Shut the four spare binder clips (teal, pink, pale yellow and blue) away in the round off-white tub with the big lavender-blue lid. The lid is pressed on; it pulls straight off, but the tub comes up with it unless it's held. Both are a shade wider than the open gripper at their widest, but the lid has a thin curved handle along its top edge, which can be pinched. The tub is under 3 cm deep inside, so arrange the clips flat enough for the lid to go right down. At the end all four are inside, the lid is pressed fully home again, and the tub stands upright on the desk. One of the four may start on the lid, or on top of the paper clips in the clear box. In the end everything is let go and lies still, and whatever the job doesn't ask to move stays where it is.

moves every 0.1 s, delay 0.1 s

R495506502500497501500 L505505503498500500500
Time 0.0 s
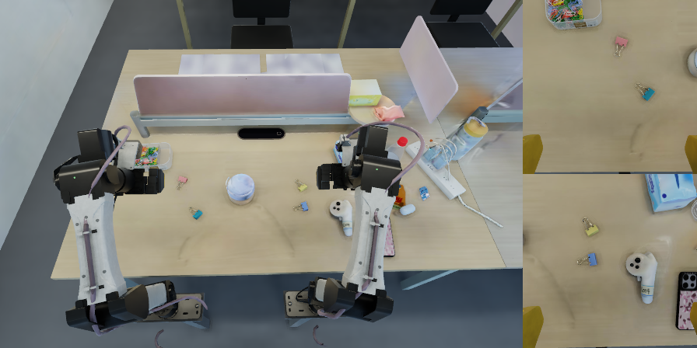C560 R555669346498588547600500505094 L418669341499588548600500502094

R489512503500493503500 L510510506497501500500
R476526507502485507500 L523523514493501500489
R462534510505476510500 L532532521490500501489
R450541510507470512500 L538540526488499501486
R444542509509466514500 L538543528487497501491
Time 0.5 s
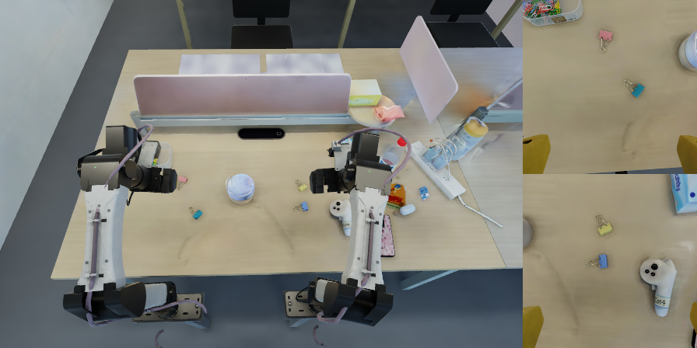C560 R550681350487588546598506517094 L428677346502592540600500494081

R442543508512465515500 L538544528487496501487
R441543507514465516500 L539543528487497501490
R440542506516465516500 L541543528487497501487
R440541505517466516500 L542540530488498501491
R440542504518467517500 L543534534491498501487
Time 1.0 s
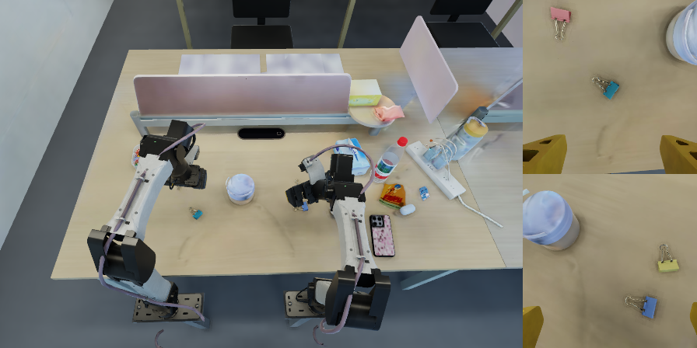C560 R531702357454574549582514555094 L446698356501599516600501490059

R441547502517469517500 L544532535492498500490
R442549500517471517500 L543531533492499500488
R443549498517473516500 L542531530491499499492
R448547495512477514500 L534523523493499498493
R454546494508481511500 L527515518496498498500
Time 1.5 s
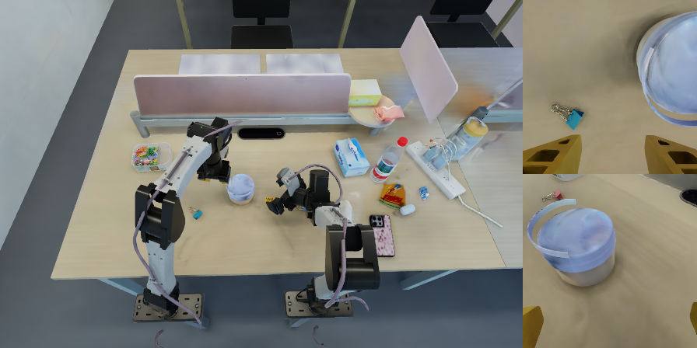C560 R510722365426546549556502583094 L463715368498600500599502488040

R466534494502488508500 L517503510499498497500
R476524494498493505500 L511497507501498497500
R486510494497496504500 L508495504502498498500
R491503495498497503500 L507496504502498498500
R493500496499497502500 L506496503
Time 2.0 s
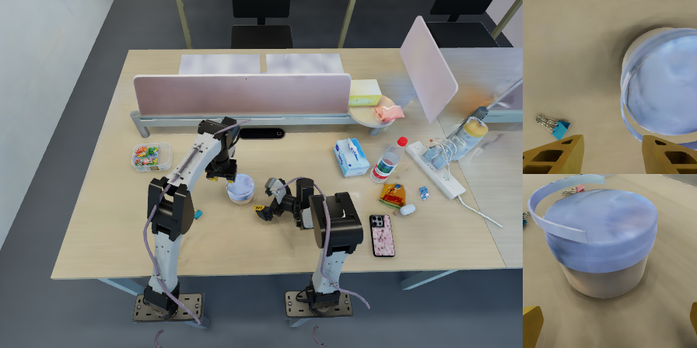C560 R500734365418538543546500589094 L467718370499600497599501488037

R494500496499497502500 L506496503
R494500496499497502500 L505497503
R494500496499497502500 L504499502
R495500497 L502500501
R496499498
